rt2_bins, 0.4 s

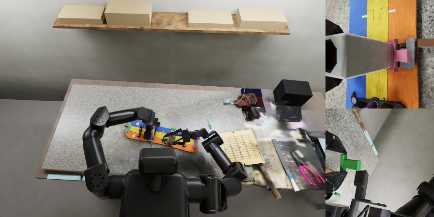R 349 -30 160, -18 97 -16, 87 24 44, 32. L 522 57 42, 34 -6 -94, 18 98 0, 43. Camera -151 -37 1344, 53 2 -85, 5 -100 0

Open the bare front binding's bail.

0 128 128 128 128 128 128 255 124 128 133 120 84 128 255
